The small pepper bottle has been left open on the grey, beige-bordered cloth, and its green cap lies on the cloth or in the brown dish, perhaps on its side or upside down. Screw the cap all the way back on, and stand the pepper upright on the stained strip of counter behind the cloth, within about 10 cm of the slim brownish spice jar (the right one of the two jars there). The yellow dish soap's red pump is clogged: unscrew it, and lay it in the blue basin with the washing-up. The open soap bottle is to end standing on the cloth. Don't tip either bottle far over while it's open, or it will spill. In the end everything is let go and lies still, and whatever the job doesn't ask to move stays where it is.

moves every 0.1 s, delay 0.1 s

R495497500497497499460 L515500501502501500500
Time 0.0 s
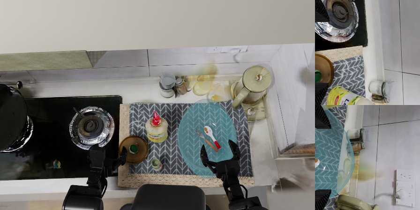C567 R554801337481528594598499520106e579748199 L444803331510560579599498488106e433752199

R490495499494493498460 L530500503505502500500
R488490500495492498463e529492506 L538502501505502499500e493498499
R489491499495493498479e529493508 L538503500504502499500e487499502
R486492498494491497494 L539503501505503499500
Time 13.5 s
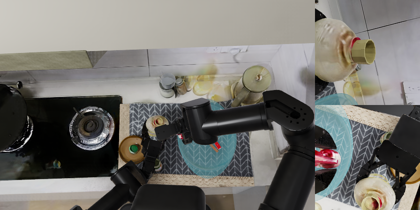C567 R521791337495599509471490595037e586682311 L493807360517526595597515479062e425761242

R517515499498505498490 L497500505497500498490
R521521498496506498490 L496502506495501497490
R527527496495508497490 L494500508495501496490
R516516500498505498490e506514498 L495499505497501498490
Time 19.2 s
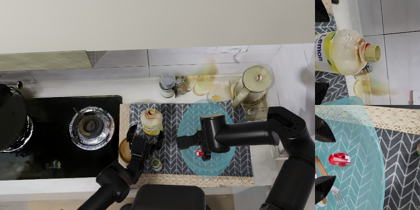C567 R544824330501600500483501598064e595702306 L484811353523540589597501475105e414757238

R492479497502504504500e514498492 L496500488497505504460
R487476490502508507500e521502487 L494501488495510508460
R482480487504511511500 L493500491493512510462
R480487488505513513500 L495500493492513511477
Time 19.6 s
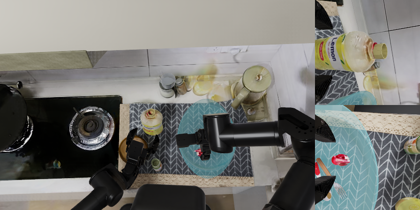C567 R540814329494600503490496599064e600700303 L481812347527547584594506466077e407753236

R481494484504514513500 L495499496493514511493
R479495484504514513500 L494501496493514511500
R478496481503514513500 L494502496492514511500e489489519
R477496482504514514500 L494502496492514511500
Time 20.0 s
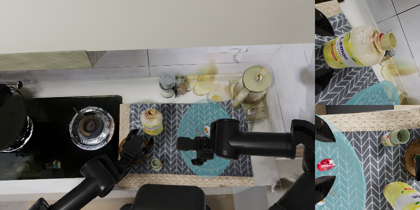C567 R531811323478596514512489599064e609706295 L478814344534562571583515447063e399747244

R478497482504514513500 L493501498493514511500
R479498480503514513500 L493502498493514512500
R478498481504514513500 L493502498493514512500
R480500481503514513500 L493502498493514512500
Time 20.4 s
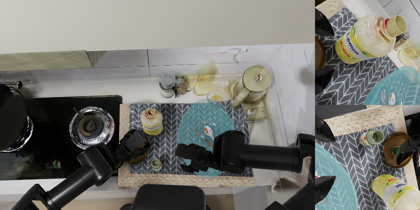C567 R521809317463589527534486593064e614713286 L475816341535576555568520429063e396743253

R481503481503513513500 L492502498492514512500
R484505483504514512500 L493503497492514512500
R482511479503514512512e501527475 L491503498493514512500
R480515477502513513512e496531475 L493504497493514512500
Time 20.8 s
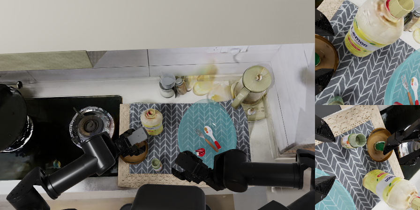C567 R513809313454578542555487583065e616720278 L472818339531587538548520414063e396738265

R480522478502513513510 L493504498492514512500
R483525481502513512500 L494504498493513511500
R490520484500508507500 L495502501496508507500
R493517487500506505500 L496502499496507506500
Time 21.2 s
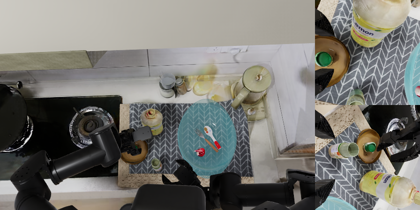C567 R505816306450567554570495571076e613732269 L469819337523595523529516406063e398732277

R492514493502508506500 L495503498496507506500
R492517490501507506500 L496502499497507506500
R494514491501505505500 L497502499497506505500
R497509495501504502500 L498501500498504503500
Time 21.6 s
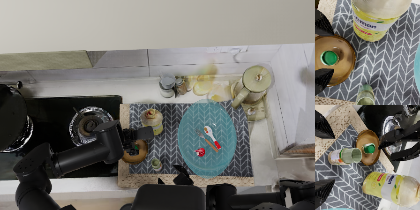C567 R501821304449561561577500564076e609739265 L468821336517597515519512402063e400728282

R499505496 L496502499497506506500
L495504497495509508500
L496503499495509507500
L494503499495509508500
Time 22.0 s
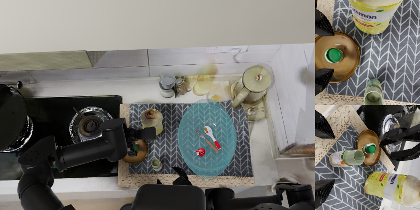C567 R501822303450560562578500562076e608741264 L466822334510599508508507401063e403725288

L494503498495510509500
L495503498495510508500
L496502501498505504500
L498500502
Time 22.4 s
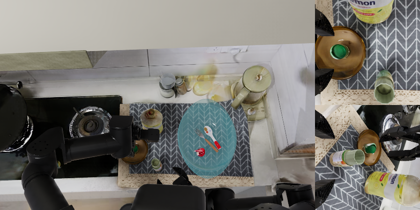C567 R501823303450560562578500562076e608741264 L464823333501600500496500400063e407721294

hold
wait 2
R492509509501499498500 L499513501
R485518518503499497500 L498526501500501501500
R482519522503499497500 L498531497
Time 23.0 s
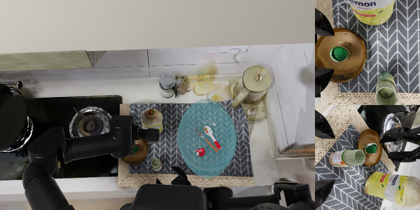C567 R499825305451561563578498563076e605743264 L464826334500600501495501400063e408721294

R484519520502499497500 L499528497
R487516518 L499522498
R489515516 L500518498
R493511512 L501514499
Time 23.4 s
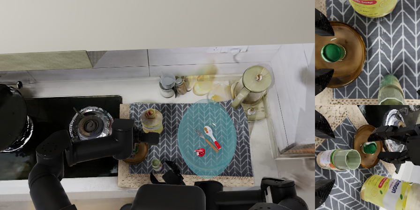C567 R492832312452560564577494564076e597748268 L463836334499600500495500400063e411726293

R494507510 L501511499
R497504505500500500460 L501506499500501500460
R499501502500500500460 L501503500500501500460
R500500501500500500460 L501501500500500500460
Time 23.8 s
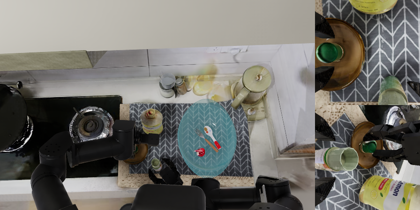C567 R491835315452560564577494563059e594749269 L463839334499600500494500400048e413728293

R500500500500500500460 L501501500500500500460
R500500500500500500460 L501501499500500500460
R500500500500500500460 L501501499500500500460
R500500500500500500460
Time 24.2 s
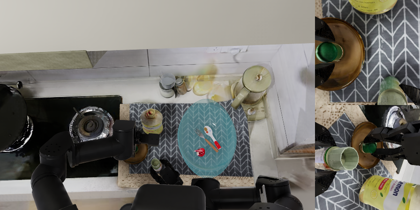C567 R491835315452560564577494563045e594749269 L463839334499600500494500400041e413727293

R501489501 L502482499
R502479503 L504464499
R502476504 L506457503501504499490
R503478505e511493499 L506459503501509499490
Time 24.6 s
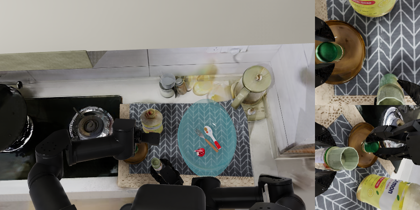C567 R491830315452561564577494563045e596748269 L464831333499600500493500400041e410724294

R503481504e510495498 L503464501500510500490
R504482505 L504465502500511500490
R504483506500499500490 L504464502501512500490
R505483509 L504462502501513500490
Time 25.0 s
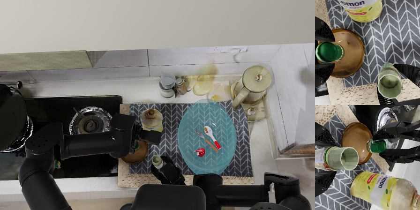C567 R492823317452561563577494564045e600745270 L466816333500600500479500402041e407714297

R505483511502495500490 L505463501500513500490
R506484511502492499490 L506463502501513500490e493479502
R508486512502492499490 L505465502501512500490e493481500
R507485513502492499490 L510466500500513500490
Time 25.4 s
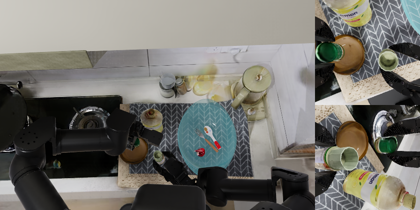C567 R494817321447560560572493569045e604740273 L468801333500600500461500408041e404704298

R509486514502491499490 L513465502501515500490
R508487513502493499490 L512472502501512500490
R510487515502493498490 L514476501502513500490
R509484517502490499490 L518476499503517499490
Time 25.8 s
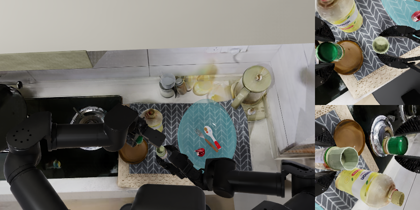C567 R496812325441560555563491577045e609733276 L473789333500600501445500417041e403696299

R512481522503489499490 L523476499504519498490
R513481522504490499490 L524479499504518498490
R513481522504490498490 L527482499504518499490
R512482522503490498490 L528483499504518499490
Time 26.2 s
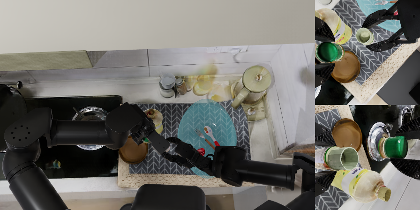C567 R500806331434559546549488586045e613726278 L482781333503600505425506434041e405691301

R509488516502495499490 L527485499504517498490e510497506
R505495508e502499497 L523488500504514498490e508499504
L519492499503511499490
L511495500501506500490
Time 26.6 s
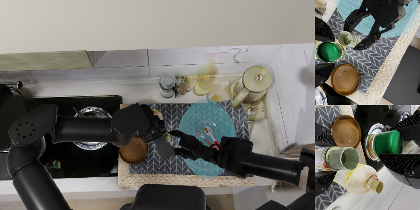C567 R502802336431559543543486589045e615722278 L493776332507599510412511453041e409689303

L508495501501505500490
L509495501501506499490
L510494500502506499490
L508495501502504500490
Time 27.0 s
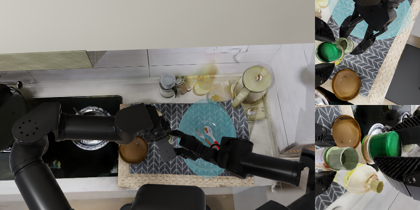C567 R503802336431559543543486589045e615722278 L497774332509599510409512461041e411688304

L508496500501504500490
L507496500501504500490
L506495501501504499490
L506496501501504499490
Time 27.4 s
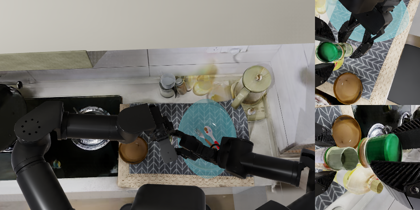C567 R503802336431559543543486589045e616722278 L500773332510599511407513466041e412688305

L503497502
L502498501
hold
hold
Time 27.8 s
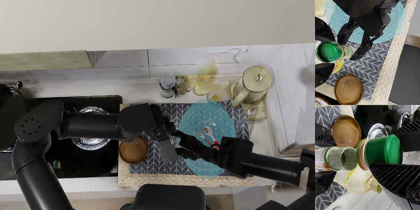C567 R503802336431559543543486589045e616722278 L501772332511599511406514469041e413687305

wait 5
L500503501
L500508502
L500510501
L500511500
L500512501
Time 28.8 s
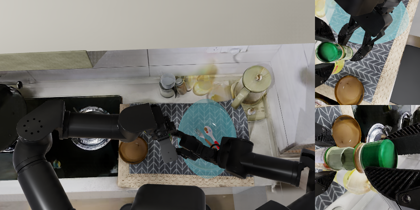C567 R503802336431559543543486589045e616722278 L501774333511599512406514469041e413688306

L500511500
L500511500
L500512501
L500511500
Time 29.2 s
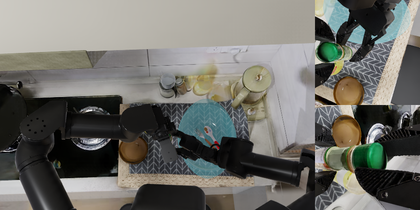C567 R503802336431559543543486589045e616722278 L501778334511599512406514469041e414690306

L500508499
L500506499
L500506500
L500506499
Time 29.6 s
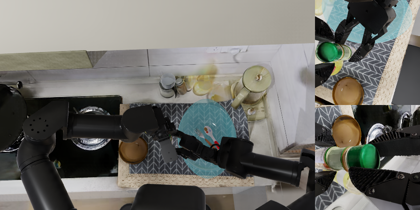C567 R503802336431559543543486589045e616722278 L501780334511599512406514469041e415691306

L500505499
L500505500
L499506501
L499506501
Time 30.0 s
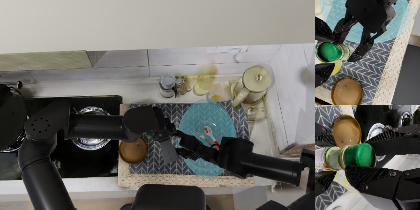C567 R503802336431559543543486589045e616722278 L502782334511599512406514469041e416692306

L499505500
L499505501
L500506501
L500506501
